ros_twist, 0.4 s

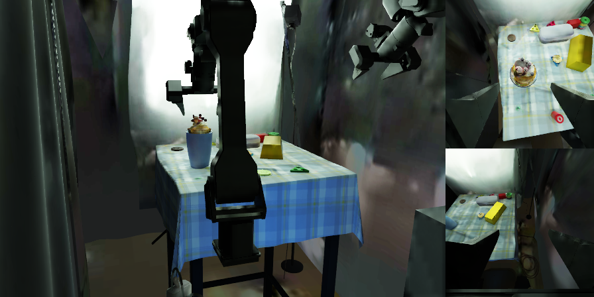R 348 -250 269, 75 0 -67, -1 -100 -1, 86. L 456 202 172, 56 -6 -83, -11 -99 0, 86. Camera -508 422 308, 93 -27 -24, -28 -96 0

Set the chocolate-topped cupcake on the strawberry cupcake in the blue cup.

right_twist: {linear: {x: 0.000, y: 0.000, z: 0.000}, angular: {x: 0.00, y: 0.00, z: 0.00}}
right_gripper: {position: 0.086}
left_twist: {linear: {x: -0.091, y: 0.009, z: 0.073}, angular: {x: 0.00, y: -0.01, z: 0.00}}
left_gripper: {position: 0.086}
